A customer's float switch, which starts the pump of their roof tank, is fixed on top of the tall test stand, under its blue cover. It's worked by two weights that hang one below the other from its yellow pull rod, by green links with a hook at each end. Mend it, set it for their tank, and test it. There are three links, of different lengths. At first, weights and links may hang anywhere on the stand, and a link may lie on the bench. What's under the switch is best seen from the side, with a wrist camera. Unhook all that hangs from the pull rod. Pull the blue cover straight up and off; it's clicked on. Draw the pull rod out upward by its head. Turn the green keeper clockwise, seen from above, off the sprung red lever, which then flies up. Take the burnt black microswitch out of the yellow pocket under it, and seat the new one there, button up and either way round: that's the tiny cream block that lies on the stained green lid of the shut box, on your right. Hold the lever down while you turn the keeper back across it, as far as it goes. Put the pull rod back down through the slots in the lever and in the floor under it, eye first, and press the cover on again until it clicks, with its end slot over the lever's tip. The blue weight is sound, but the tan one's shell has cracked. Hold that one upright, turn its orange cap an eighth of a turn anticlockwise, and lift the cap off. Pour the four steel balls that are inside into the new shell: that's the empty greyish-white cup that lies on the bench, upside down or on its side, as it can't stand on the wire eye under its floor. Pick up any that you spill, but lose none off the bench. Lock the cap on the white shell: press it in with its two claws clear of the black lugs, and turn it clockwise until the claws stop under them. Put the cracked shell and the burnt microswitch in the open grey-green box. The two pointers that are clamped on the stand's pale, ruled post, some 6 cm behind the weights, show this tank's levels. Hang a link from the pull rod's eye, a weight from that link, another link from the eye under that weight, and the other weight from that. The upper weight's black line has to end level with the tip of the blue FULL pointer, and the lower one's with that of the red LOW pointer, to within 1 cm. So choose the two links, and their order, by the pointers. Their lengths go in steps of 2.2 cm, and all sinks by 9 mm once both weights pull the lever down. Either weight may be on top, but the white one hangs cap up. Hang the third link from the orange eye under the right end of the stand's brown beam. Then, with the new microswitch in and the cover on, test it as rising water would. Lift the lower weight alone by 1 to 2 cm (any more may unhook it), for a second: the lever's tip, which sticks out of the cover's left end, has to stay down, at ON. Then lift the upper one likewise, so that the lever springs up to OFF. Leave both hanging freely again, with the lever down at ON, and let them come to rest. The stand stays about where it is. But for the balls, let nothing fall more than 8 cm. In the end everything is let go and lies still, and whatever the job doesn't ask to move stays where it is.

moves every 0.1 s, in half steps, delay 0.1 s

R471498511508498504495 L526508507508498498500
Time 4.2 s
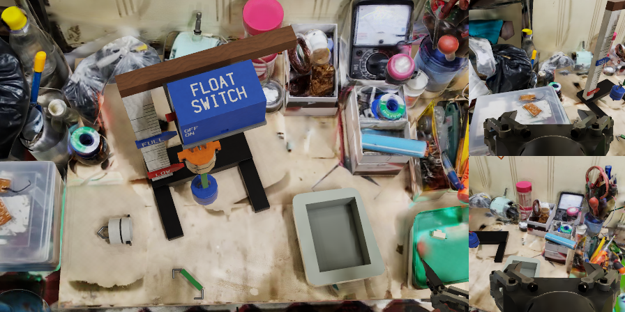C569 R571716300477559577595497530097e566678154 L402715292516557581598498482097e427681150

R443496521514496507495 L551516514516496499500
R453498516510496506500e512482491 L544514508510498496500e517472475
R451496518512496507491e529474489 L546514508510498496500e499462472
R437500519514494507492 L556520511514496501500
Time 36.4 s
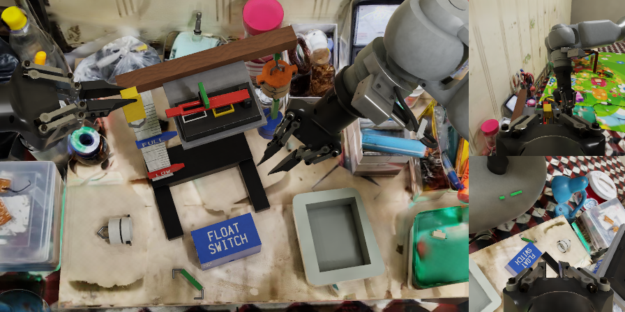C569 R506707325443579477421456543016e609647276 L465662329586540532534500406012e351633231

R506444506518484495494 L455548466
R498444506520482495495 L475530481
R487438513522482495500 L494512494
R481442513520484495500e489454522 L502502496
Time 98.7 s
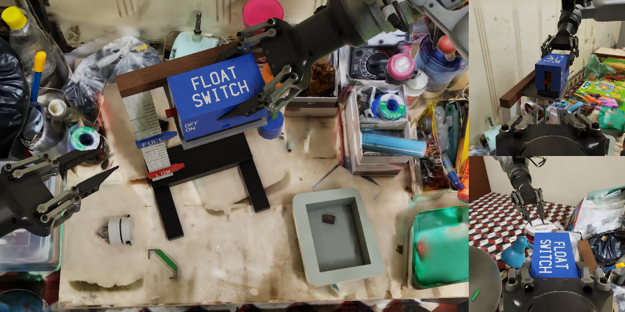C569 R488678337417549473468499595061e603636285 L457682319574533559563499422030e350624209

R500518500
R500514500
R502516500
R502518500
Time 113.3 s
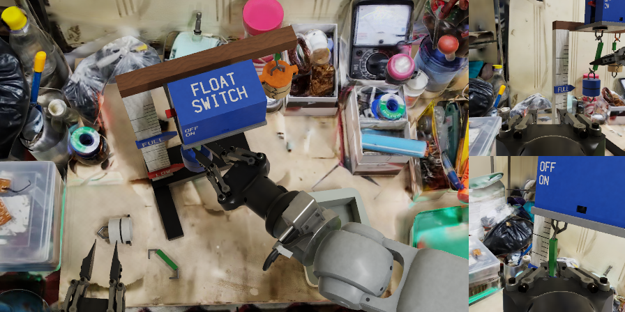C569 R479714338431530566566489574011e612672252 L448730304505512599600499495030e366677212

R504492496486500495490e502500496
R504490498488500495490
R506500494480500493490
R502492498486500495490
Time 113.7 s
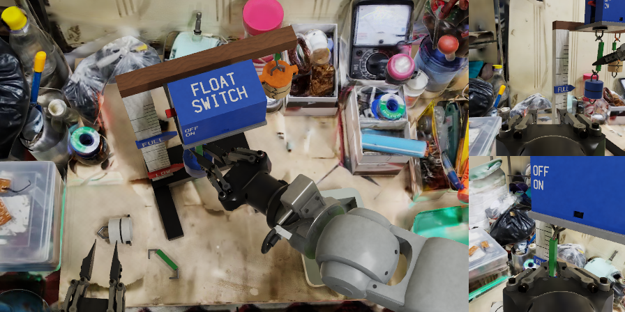C569 R480715336432542560565497576011e613671252 L448730304505512599600499495030e366677212

R502496502
R502502504
R502502504
hold
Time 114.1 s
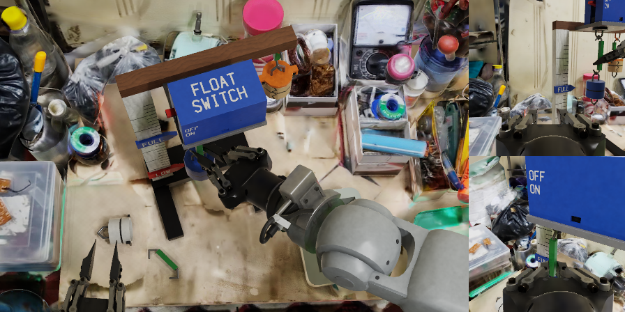C569 R480715336433545559565499576011e613670253 L448730304505512599600499495030e366677212

hold
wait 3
R500500500500500500521
R500500500500500500521
R500500500500500500517
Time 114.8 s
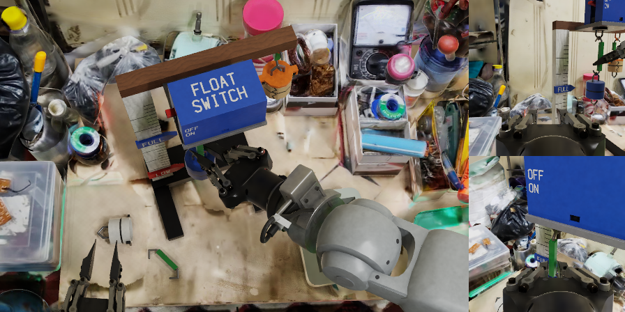C569 R480715336433545559565499576020e613670253 L448730304505512599600499495030e366677212

R500500500500500500505
hold
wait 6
R519488485 L504516500486494495500
R537476468 L510532502472490489500
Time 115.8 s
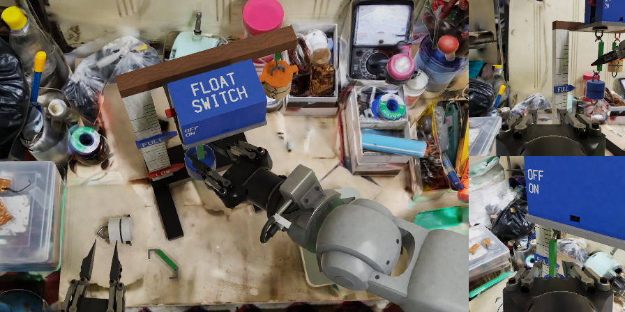C569 R481714335433545558565499576031e615668252 L448732304503517598600498497030e366678213

R549482474 L516526507469488485500
R551494484504502502500 L514524509469486487500
R562514497506502506500 L516522509473486487500e521526489
R570532501506502506500 L514522509475488487500e523526485
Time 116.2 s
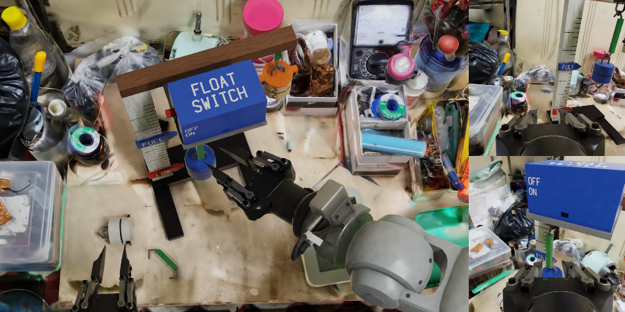C569 R490711331430540559565500576031e621661245 L451739305497540592599489508030e369681213

R564536509504504502500 L508518502480492491500
R560536507504504502500 L506512504484492491500
R566534507508502506500 L506518504480490491500
R576544507506502506500 L508516508480490491500
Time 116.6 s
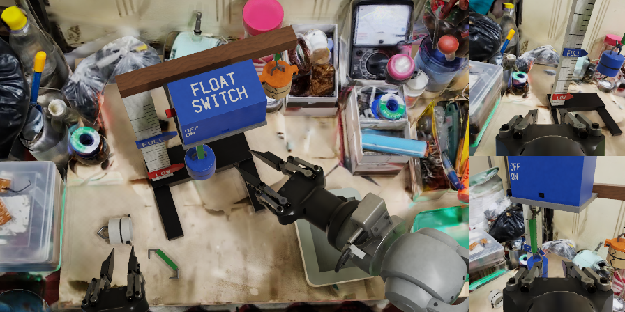C569 R501717332429533562566499575031e624656239 L453744305494554584597484517030e373685212

R552532506e507492476 L504506506488494495500e514514491
R550528506504504500500e505496478 L504508506488494495500e517516487
R558522511508504506500 L506520500480492491500
R576538511508504506500 L506520504480490491500
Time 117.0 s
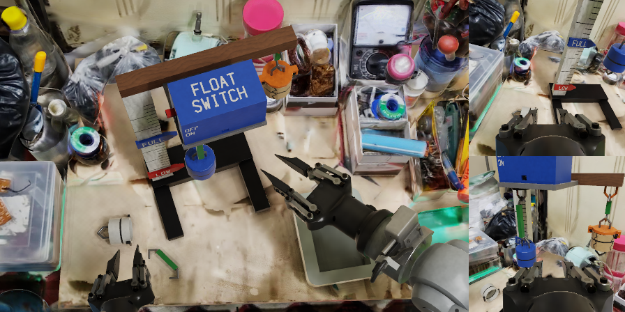C569 R511722333429528564567499574031e626654235 L454748305494565576595481524030e376689212

R552528508 L502508508490494496500
R550530504502502502500 L504510506488494495500
R558526507506502506500 L504520502480492493500e526522495
R576544509506504504500 L506518508480490491500e532528493
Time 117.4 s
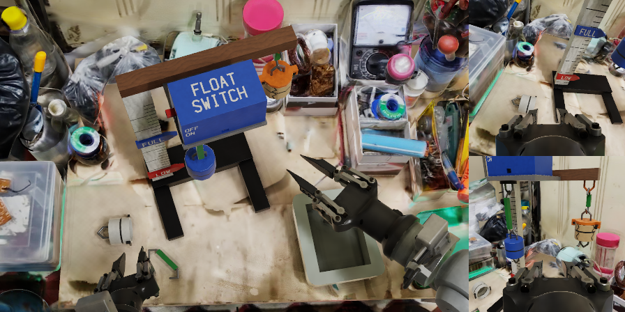C569 R522726334428521566568499574031e626654233 L456750306494573568593480531030e380692213

R548530504 L500514504488492495500
R546528504504502504500 L500514504488494495500
R554526506508502508500e493528486 L504522502480492493500
R574544509506504506500e489534481 L502520508480490493500
